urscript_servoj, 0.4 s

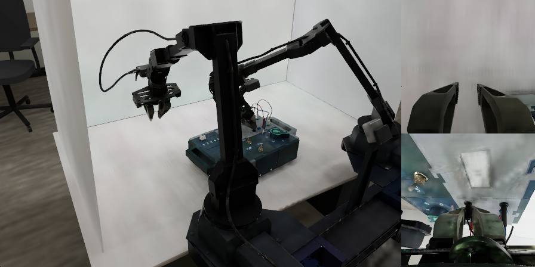R joints 41 40 -13 -14 98 145, 316 -72 109, -28 -57 -78, 96 -24 -16, 7. L joints -8 13 12 1 46 -5, 462 226 177, 32 -2 -95, -7 -100 0, 24. Camera -363 627 672, 69 -49 -53, -58 -82 0
servoj([0.7137, 0.7065, -0.2274, -0.2479, 1.7185, 2.5253]) # right
rq_move(230) # right
servoj([-0.1450, 0.2283, 0.2174, 0.0127, 0.7962, -0.0915]) # left
rq_move(163) # left

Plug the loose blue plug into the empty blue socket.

servoj([0.7137, 0.7113, -0.2323, -0.2408, 1.7107, 2.5253]) # right
rq_move(186) # right
rq_move(165) # left
